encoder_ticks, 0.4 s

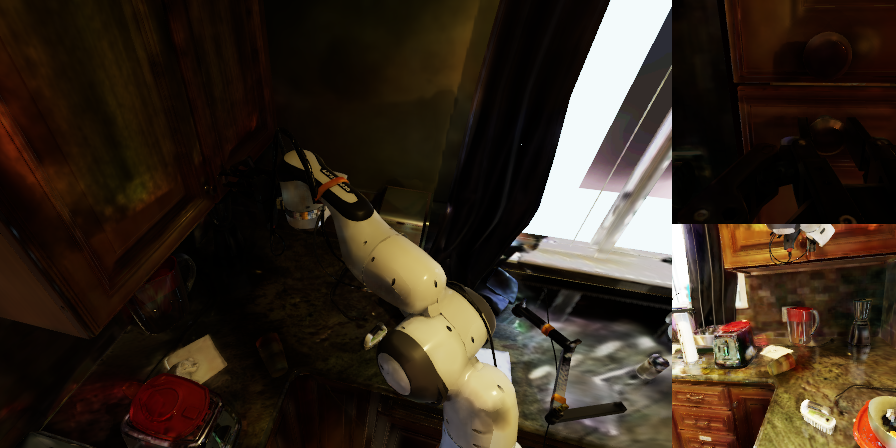R joints 6 12 5 -82 86 146 -1, 790 218 584, 70 71 -9, 7 6 100, 31. Camera -63 316 1062, 70 -35 -62, -45 -89 0
2117,2189,2101,1119,3029,3705,2033,31

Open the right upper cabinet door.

2047,2096,2062,1003,3059,3573,1990,0
